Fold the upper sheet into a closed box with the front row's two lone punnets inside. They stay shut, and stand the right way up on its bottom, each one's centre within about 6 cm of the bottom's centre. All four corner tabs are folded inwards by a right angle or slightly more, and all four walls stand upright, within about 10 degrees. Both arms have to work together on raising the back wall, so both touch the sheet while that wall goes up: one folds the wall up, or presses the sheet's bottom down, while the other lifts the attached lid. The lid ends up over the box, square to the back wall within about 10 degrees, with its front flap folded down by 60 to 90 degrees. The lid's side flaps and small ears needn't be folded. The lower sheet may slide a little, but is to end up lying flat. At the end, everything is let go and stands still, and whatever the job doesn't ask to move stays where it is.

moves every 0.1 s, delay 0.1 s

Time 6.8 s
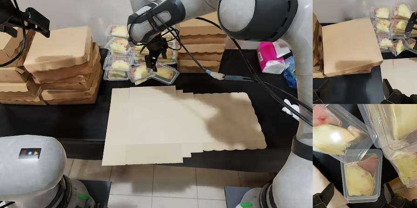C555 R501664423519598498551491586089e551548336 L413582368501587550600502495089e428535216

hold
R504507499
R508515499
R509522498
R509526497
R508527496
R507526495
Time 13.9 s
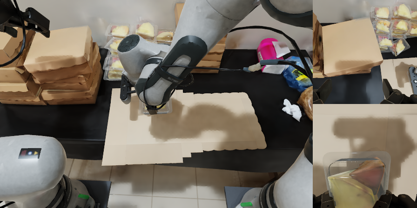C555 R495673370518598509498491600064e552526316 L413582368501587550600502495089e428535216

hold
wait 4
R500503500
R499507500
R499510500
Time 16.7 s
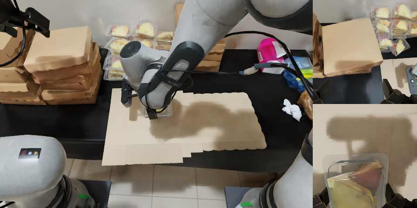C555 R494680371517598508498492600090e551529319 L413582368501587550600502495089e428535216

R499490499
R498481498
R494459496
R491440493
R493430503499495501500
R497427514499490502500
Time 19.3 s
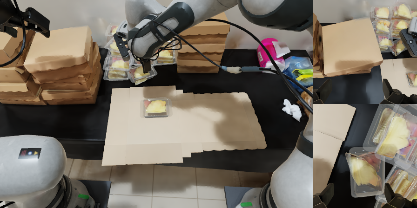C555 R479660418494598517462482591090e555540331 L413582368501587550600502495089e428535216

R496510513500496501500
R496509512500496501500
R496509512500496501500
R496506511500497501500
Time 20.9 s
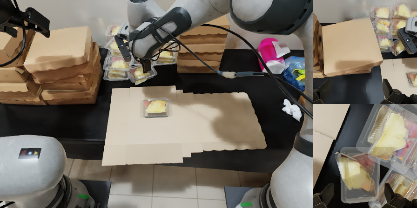C555 R477664423491598517458481589090e555545335 L413582368501587550600502495089e428535216

R501499498
R501499499
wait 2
R503507501
R505514503
R504521505
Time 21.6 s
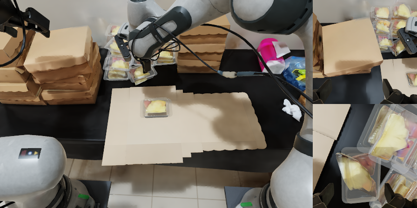C555 R477664423492598516458482589090e555545335 L413582368501587550600502495089e428535216

R503527506
R500529509
R497529511
R495527512504499500500
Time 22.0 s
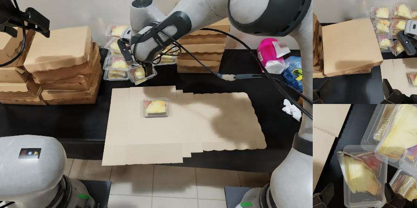C555 R479671422492599514459484590090e555548337 L413582368501587550600502495089e428535216

R494525513504499500500
R493522512504499500500
R495523509503499499500
R496524506503499499500
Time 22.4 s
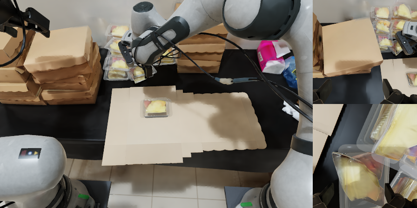C555 R478675425491598515459483590090e554552339 L413582368501587550600502495089e428535216

R498525504503499499500
R499524501
R500524499
R501523497501499498460
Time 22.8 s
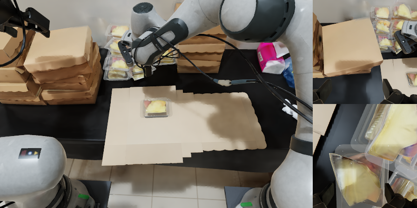C555 R477675427490598517459481589090e554553339 L413582368501587550600502495089e428535216

R501523496501499497460
R502523495500499497460
R503527490499499497460
R505531487498499496460
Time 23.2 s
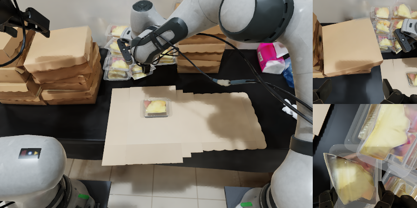C555 R476673429489598519459478589069e553554339 L413582368501587550600502495089e428535216

R505531486498499496460
R505531486498499496460
R505531487498499496460
R505531487498499496490
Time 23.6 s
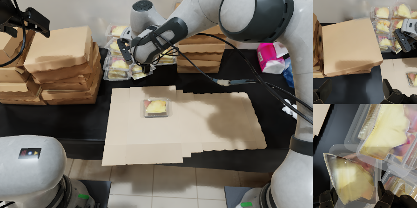C555 R476673429489598519459478589068e553553339 L413582368501587550600502495089e428535216

R505531487498499496490
R505531487498499496490
R505531487498499496490
R505526486498499496490
R506521485498499497490
R507509480498499497490
R508497475498499496490
R511477464498500496490
R513459453498502497460
R515461444498505498460
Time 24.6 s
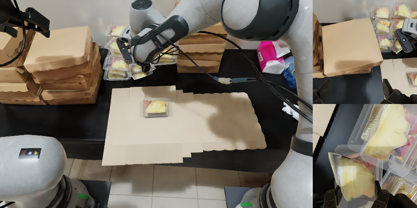C555 R476670426490598518458479589054e554550337 L413582368501587550600502495089e428535216

R519467441499507498460
R523477440500509498460
R521487452500508498466
R520491454501508499475
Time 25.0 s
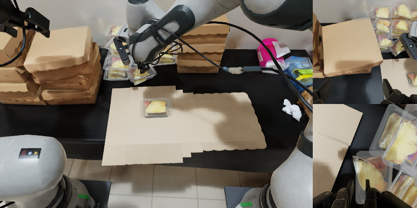C555 R478661412492598516461482590021e556538330 L413582368501587550600502495089e428535216

R518494453502509500485
R517494449502510501494
R514494458502509501500
R514493457503509501500
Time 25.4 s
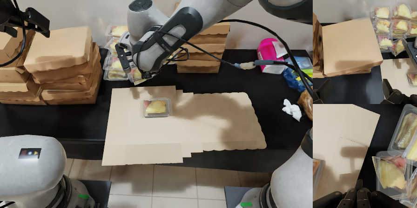C555 R482661400494599515466484593000e557530323 L413582368501587550600502495089e428535216

R514492455503509501500
R514492450503510501500
R513492459503508501500
R514491459503508501500
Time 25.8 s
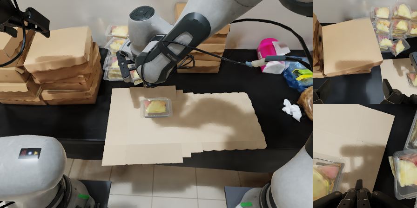C555 R485661388496599515472484595000e558525316 L413582368501587550600502495089e428535216

R514491457503509501500
R515492452503510501500
R512492460503509501500
R512492459503509501500
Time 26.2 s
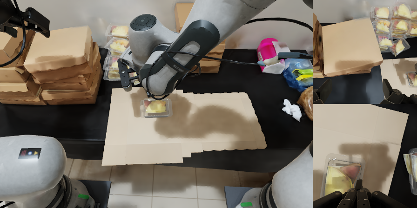C555 R487660376497599515478484596000e558520309 L413582368501587550600502495089e428535216

R513491457503509502500
R513492453503510502500
R512492461503508502500
R512497460503509502500
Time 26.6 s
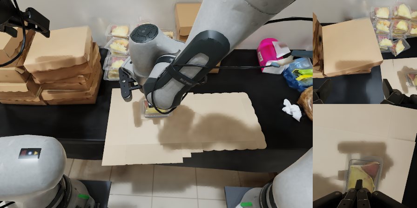C555 R490660364499599516484484597000e559516302 L413582368501587550600502495089e428535216

R512502459503509502500
R511506457503510502500
R509505467503508502500
R506510479504506502500
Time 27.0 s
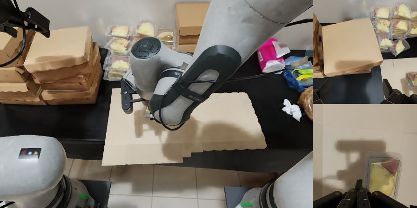C555 R493662353500599516490484598000e559514296 L413582368501587550600502495089e428535216

R504514490504505503500
R503517495503505503500
R501520496502504503500
R498519496501504503500
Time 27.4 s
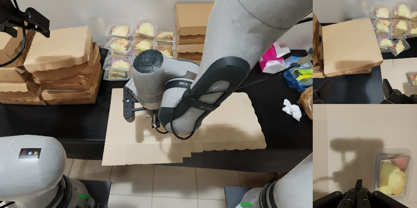C555 R495665349501598518493482598000e558514296 L413582368501587550600502495089e428535216

R496517496501503503500
R495514497500503503500
R494512499501503503500
R494512500501503503500
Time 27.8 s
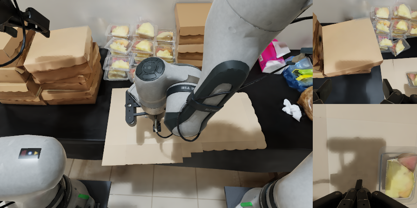C555 R496670348502598518495482598000e557516300 L413582368501587550600502495089e428535216

R494512500501503503500
R494510499501502503500
R493507500501502503500
R494504500501502503500
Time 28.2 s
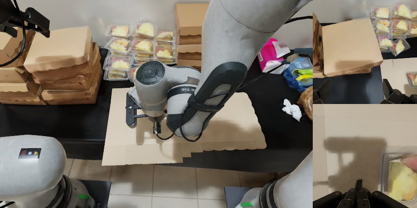C555 R496672348502598518496482598000e556517302 L413582368501587550600502495089e428535216

R494502500501502503500
R494502500501502503500
R494502500501502503500
R496502500
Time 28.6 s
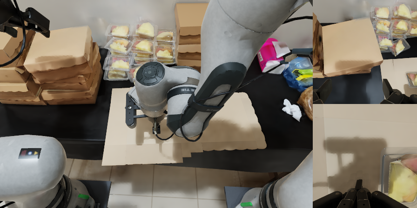C555 R495673348501598518497482598000e555517302 L413582368501587550600502495089e428535216

R497501500
R499501500
hold
hold
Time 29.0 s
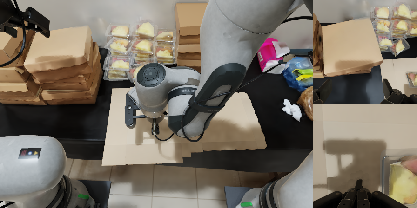C555 R494673348499598519498481598000e555518303 L413582368501587550600502495089e428535216

hold
hold
R500482500
R500464500
R500443504500496499540
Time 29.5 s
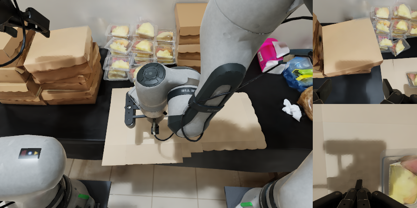C555 R493672348499598518500482598000e555517301 L413582368501587550600502495089e428535216

R506428508501492498540
R509439519502490497540
R511456528502490496540
R510474535500490496540
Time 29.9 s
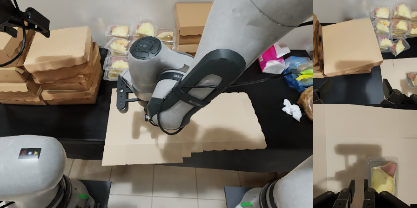C555 R489653354496598520494480598029e560512291 L413582368501587550600502495089e428535216

R507488526498493497540
R501496530497493498540
R497500534497492498540
R494502540497491498533
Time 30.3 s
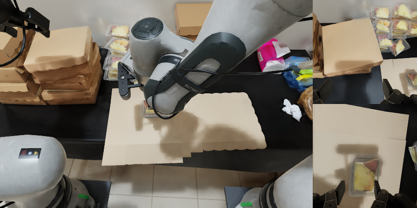C555 R490649363496598521488478597060e561512291 L413582368501587550600502495089e428535216

R495503533497493498525
R494504535497493498516
R493503538497492497507
R492502544498491497500
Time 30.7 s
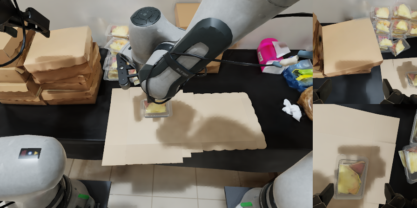C555 R487649373495598520483479596090e560514298 L413582368501587550600502495089e428535216

R495502536498493498500
R494503537498492498500
R493503539497491498500
R492501544498491498500
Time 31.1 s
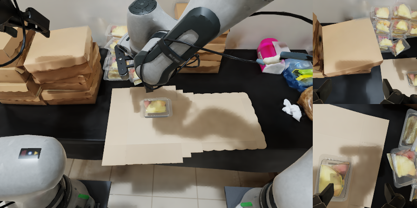C555 R484649386494598520477479595090e559518306 L413582368501587550600502495089e428535216

R493501535498493498500
R493503537498492498500
R492503539498491498500
R491503544498491499500
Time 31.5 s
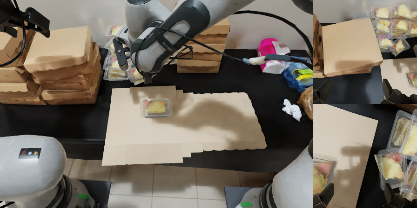C555 R482649396494598520473479594090e557522313 L413582368501587550600502495089e428535216

R493503535498492499500
R493508536498492499500
R492513537498491499500
R491515540498491499500
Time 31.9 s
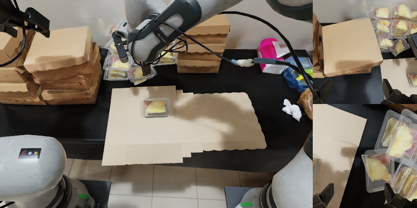C555 R480650407493598520467479592090e556528320 L413582368501587550600502495089e428535216

R493513533497492499500
R494517526497494499500
R495518520498495499500
R496518515498495499500
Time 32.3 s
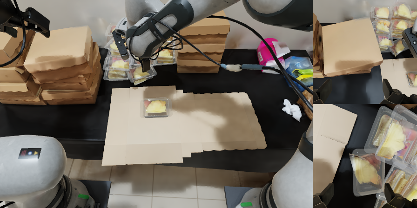C555 R478656417492598519463479591090e554536327 L413582368501587550600502495089e428535216

R497516512498496499500
R497513510498496499500
R498509509499496499500
R498507507499496499500
